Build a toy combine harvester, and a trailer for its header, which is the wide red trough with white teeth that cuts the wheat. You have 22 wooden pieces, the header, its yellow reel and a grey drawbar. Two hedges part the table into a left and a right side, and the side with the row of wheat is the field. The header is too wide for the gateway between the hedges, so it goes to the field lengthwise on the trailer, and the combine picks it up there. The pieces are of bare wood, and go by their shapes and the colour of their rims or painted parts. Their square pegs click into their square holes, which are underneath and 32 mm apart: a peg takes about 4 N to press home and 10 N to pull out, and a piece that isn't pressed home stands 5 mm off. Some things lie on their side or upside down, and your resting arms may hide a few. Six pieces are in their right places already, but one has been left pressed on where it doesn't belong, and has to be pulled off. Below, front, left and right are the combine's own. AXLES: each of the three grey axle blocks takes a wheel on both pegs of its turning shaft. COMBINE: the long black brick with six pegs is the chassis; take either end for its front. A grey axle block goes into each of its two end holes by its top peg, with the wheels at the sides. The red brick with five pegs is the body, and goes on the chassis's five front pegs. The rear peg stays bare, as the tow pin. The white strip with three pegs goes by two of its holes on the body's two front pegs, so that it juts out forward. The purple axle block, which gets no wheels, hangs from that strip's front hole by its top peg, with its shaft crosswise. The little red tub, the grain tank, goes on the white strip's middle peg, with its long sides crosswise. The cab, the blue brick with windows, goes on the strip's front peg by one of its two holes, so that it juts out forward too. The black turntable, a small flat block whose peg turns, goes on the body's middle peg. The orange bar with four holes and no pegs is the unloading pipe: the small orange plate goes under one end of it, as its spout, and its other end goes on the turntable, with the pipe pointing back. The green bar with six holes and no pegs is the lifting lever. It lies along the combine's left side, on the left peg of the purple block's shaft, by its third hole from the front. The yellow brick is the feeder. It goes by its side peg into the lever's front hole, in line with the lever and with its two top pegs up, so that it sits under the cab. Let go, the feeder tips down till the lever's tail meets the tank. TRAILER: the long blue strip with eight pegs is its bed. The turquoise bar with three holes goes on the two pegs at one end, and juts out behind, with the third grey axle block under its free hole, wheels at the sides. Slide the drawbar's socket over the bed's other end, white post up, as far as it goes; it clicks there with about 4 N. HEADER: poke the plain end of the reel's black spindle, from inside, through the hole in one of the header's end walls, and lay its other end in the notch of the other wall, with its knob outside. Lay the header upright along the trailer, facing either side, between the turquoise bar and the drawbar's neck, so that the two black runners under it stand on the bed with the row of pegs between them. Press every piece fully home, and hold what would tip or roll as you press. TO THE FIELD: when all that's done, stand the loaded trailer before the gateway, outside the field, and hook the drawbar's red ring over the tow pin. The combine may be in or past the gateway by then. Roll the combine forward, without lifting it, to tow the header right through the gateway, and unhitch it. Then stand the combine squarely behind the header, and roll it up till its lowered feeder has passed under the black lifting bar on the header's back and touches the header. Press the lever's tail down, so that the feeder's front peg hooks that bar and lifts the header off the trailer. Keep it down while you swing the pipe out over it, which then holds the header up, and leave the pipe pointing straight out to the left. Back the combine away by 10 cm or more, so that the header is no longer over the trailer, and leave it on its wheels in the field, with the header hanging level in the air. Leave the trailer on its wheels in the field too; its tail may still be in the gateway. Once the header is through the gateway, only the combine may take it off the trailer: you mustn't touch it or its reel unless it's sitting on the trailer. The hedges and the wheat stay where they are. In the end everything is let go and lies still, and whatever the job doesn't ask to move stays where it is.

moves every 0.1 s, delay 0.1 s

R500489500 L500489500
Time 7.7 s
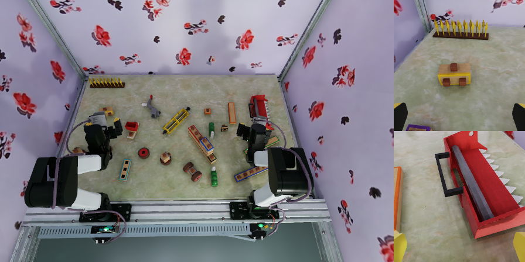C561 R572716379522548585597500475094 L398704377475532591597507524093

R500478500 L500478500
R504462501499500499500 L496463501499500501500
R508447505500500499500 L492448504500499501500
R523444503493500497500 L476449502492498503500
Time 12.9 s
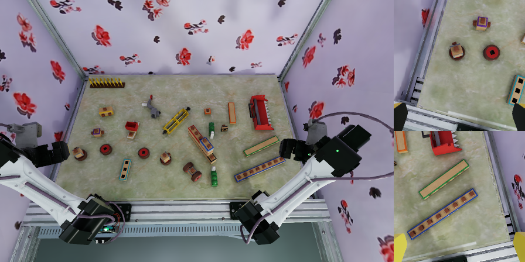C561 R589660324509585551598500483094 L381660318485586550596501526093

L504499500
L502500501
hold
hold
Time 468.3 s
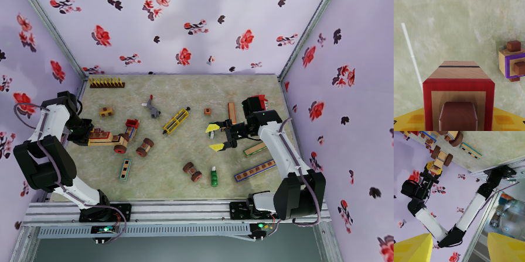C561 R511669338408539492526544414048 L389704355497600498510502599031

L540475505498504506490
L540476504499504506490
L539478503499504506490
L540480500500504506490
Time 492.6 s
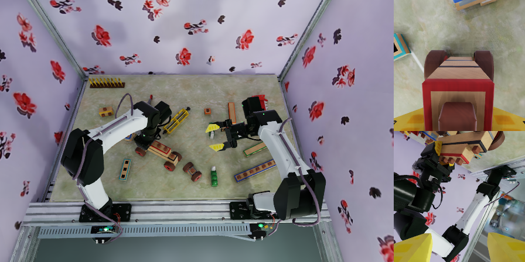C561 R511669338408539492526544414048 L448707351475597504548509587031

L499507498500500500490
L498507496
L497507495499500500490
L497507495
L498506495
L498505495
L498505495
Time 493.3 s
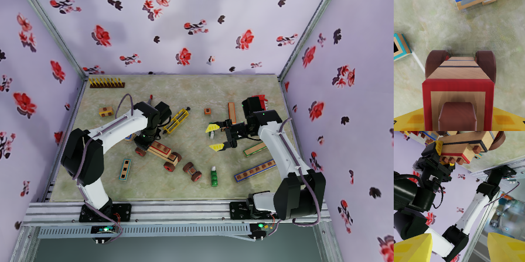C561 R511669338408539492526544414048 L448708351475597503548510587031

L498504495
L497504494
L497505495502499499490
L498506495504500498490
L498506496505500497490
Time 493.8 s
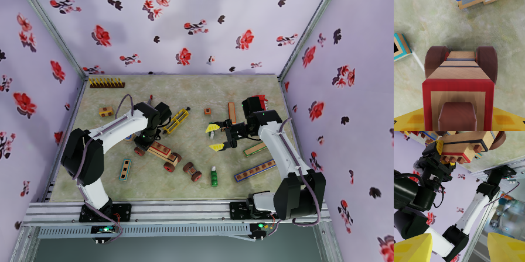C561 R511669338408539492526544414048 L447709350474596503548510587031

L500502498508500495490
L502502498508500495490
L502503499508499495490
L502502500505500496490
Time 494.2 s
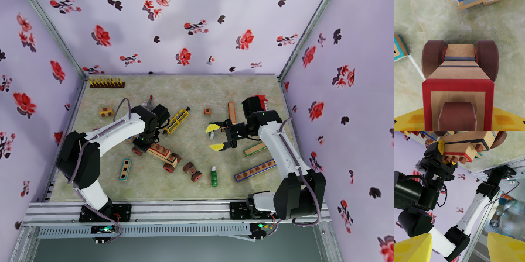C561 R511669338408539492526544414048 L447709350477597508548505588031

L502502501504499497490
L502502501503499498490
L503502500503499498490
L503502500503499498490
L503502500503499498490
L502502501503499498490
L502502501503499498490
L502502500503500498490
L502502500503500498490
L502502500503500498490
L502502500503499497490
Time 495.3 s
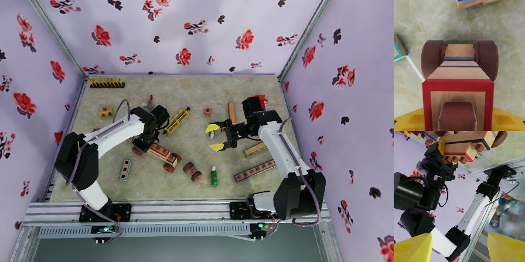C561 R511669338408539492526544414048 L447709350477597509548503588031

L502502500503499497490
L503502500502499498490
L503502500
L503502500
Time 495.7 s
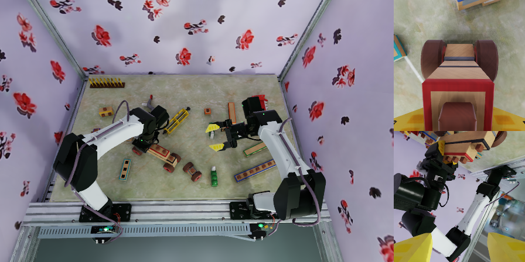C561 R511669338408539492526544414048 L447709350477597510548502588031

L503502500
L502502501
L502502501
L502501501
L502502501
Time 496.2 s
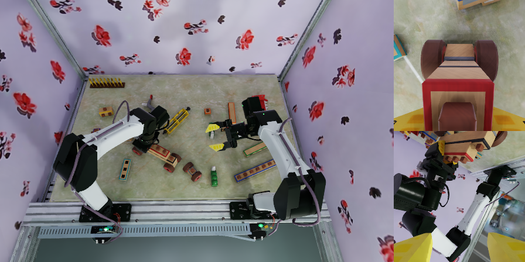C561 R511669338408539492526544414048 L447709350477597511548501588031

L502508498498500499490
L502515496496500499490
L502519493494500499490
L504522489492500498490
L504525487490500497490
L504527484489499497490
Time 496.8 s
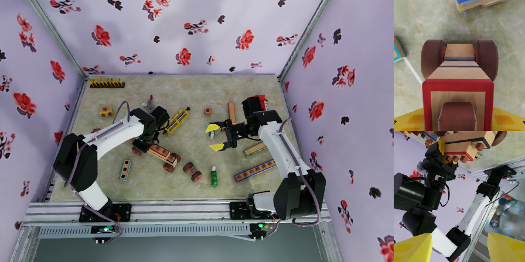C561 R511669338408539492526544414048 L446710350476596512548501588031

L504527484488499497490
L504527485488499497490
L504527485488499497490
L504526485488499497490
L503521489491499498490
L502515494494500499490
L501510497497500499490
L500506501499500500490
L500502501
L500499500
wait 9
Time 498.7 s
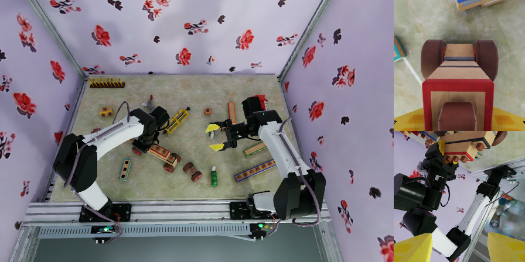C561 R511669338408539492526544414048 L447709350477597512548501588032

hold
hold
hold
hold
